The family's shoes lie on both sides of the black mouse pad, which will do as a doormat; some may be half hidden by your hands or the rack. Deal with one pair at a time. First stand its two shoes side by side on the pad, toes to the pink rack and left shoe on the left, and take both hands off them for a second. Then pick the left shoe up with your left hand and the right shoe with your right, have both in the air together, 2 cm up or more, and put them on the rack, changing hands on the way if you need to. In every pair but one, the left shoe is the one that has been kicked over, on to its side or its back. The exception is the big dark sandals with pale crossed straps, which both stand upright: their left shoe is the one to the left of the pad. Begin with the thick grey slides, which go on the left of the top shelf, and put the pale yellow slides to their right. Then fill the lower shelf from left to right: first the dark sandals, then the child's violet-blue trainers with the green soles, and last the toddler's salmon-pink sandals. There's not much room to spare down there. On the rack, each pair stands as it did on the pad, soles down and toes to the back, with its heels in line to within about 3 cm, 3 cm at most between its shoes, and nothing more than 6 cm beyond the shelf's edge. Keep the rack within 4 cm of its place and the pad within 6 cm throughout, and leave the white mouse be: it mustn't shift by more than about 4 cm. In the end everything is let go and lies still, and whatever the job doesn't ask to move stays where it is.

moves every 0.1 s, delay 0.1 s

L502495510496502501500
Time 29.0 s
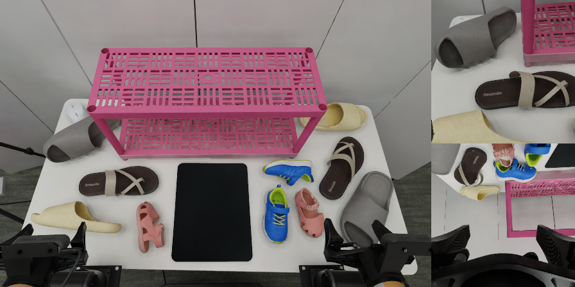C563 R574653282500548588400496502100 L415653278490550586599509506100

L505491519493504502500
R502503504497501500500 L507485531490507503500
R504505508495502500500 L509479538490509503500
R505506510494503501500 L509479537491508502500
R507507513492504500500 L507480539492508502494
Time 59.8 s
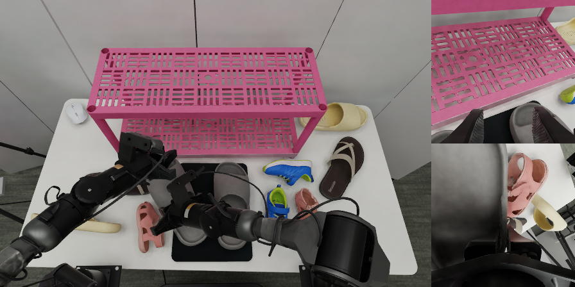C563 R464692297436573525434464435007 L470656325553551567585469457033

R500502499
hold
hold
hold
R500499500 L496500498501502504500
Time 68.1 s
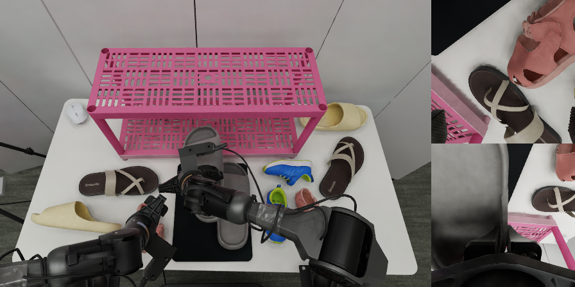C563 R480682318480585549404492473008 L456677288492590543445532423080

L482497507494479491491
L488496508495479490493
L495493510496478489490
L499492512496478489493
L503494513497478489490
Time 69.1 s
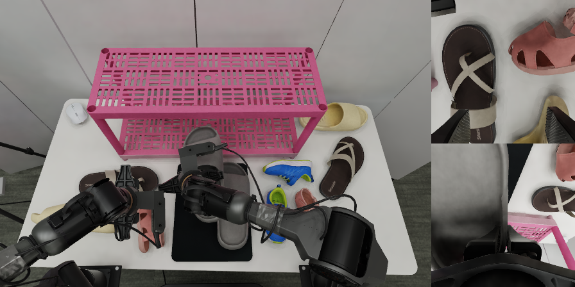C563 R480682318480585549404492473008 L447674298492596528509529405049

L508501512503480483490
L507501511503480482493
L504501509504480482492
L502501506504480482494
L501499505505481482500
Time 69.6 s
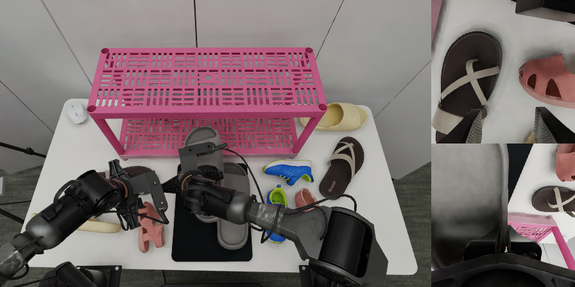C563 R480682318480585549404492473008 L448675303503595530541527413034

L500498505505481481500
L500497506506481481500
L501496508506481481500
L503494510506481481500
L504493512506480481500
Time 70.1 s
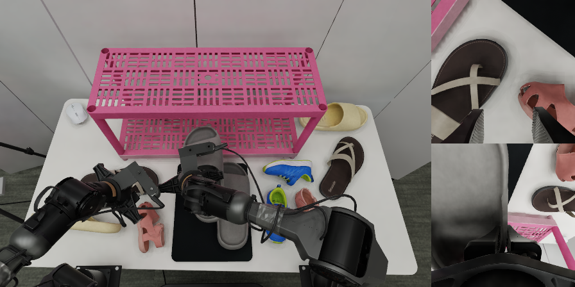C563 R480682318480585549404492473007 L446674306515591539569518430032

L505492513505480481500
L504491514505480481500
L503491515506481481500
L502491515506481481500
R493509494498501503493 L501490515506480481500
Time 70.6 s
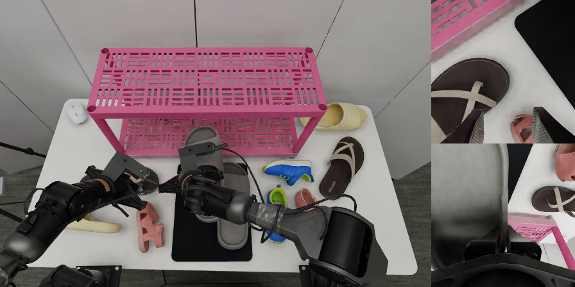C563 R480682318480585549404492473007 L446672311523585547586505449032

R486517488495502505493 L500489515506480481500
R481527482493502507493 L499489513506482483500
R478534478491502508493 L498490511506484485500
R479534479491501508493 L498491509505487487500
R484527483493501506493 L499493507504490490500
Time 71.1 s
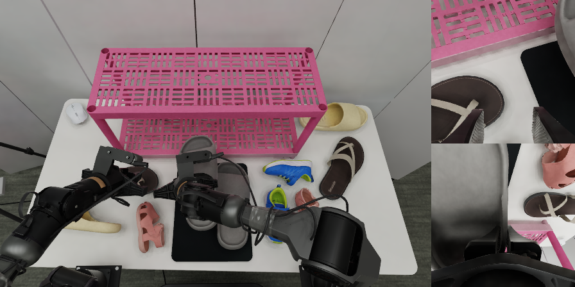C563 R475688314475586544404484477007 L446670315527578557595489471032

R489523487494502505493 L500493506504492491500
R493521488494502505493 L499494505504492492500
R496521489494502504493 L499494505504493493500
R497520490494501504493 L499495504503494494500
R497518492495501503493 L499495504503495494500
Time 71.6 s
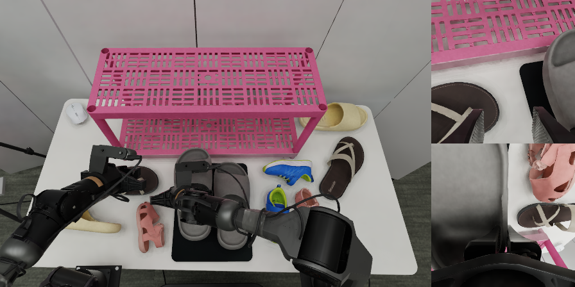C563 R472695310471587539405476481007 L445669317527574561596482479032

R497516493496501503493 L499495503503495495500
R498515493496501503493 L500495503504495495500
R498515493496501503493 L500495503504495495500
R498515493496501502493 L499495503504496496500
R499512495497501502493 L499495503503497497500
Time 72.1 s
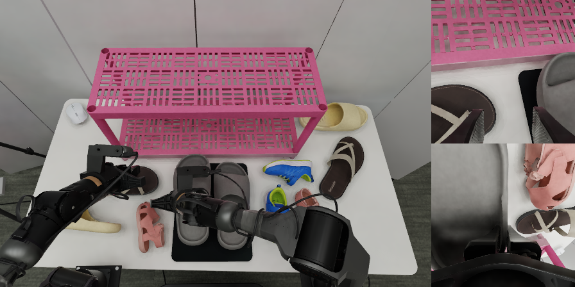C563 R471699307468588535405472483007 L445668318528573563596477484032

R499510497 L500496502503498498500
R500508497 L500496502503498498500
R500507497 L500496502503498498500
R500507497 L500496502503498498500
R500507498 L500497501
